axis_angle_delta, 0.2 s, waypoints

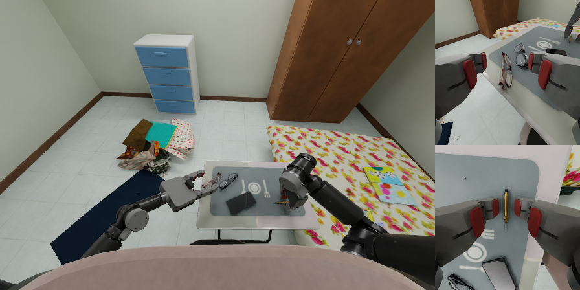R 363 -370 16, 2 -18 -98, -100 -4 -1, 41. L 469 43 74, 57 -66 -50, -77 -64 -3, 100. Base. Camera 78 2 829, 65 -1 -76, -1 -100 0

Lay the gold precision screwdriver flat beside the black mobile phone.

right position: 0.0 0.0 0.0; rotation: 0.19 -0.73 0.66 0.1; gripper: 3.8
left position: 0.0 0.0 0.0; gripper: 10.0
base: 0.0 0.0 0.0
